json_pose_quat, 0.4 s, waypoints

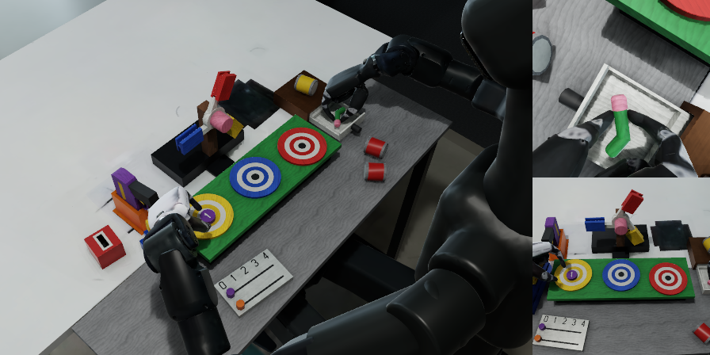R 495 -249 26, -15 21 -97, 85 52 -1, 12, tips 12 101 166, 13 134 183, -2 93 119, -22 96 123, -41 100 123. L 467 204 111, -22 -65 -72, 95 -33 1, 37, tips 31 102 166, 32 161 174, 30 105 106, 50 108 102, 68 113 99. Camera -67 579 1036, 43 -45 -78, -72 -70 0
{"right": {"position": [0.495, -0.249, 0.026], "rotation": [0.117, -0.485, -0.864, -0.058], "gripper": 0.012, "thumb": [0.012, 0.101, 0.166], "index": [0.013, 0.134, 0.183], "middle": [-0.002, 0.093, 0.119], "ring": [-0.022, 0.096, 0.123], "little": [-0.041, 0.100, 0.123]}, "left": {"position": [0.467, 0.204, 0.111], "rotation": [0.218, 0.756, 0.538, -0.301], "gripper": 0.037, "thumb": [0.031, 0.102, 0.166], "index": [0.032, 0.161, 0.174], "middle": [0.030, 0.105, 0.106], "ring": [0.050, 0.108, 0.102], "little": [0.068, 0.113, 0.099]}}

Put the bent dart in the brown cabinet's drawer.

{"right": {"position": [0.498, -0.250, 0.021], "rotation": [0.112, -0.489, -0.863, -0.064], "gripper": 0.000}, "left": {"position": [0.467, 0.206, 0.110], "rotation": [0.216, 0.756, 0.542, -0.296], "gripper": 0.042, "thumb": [0.031, 0.104, 0.165], "index": [0.032, 0.160, 0.174]}}
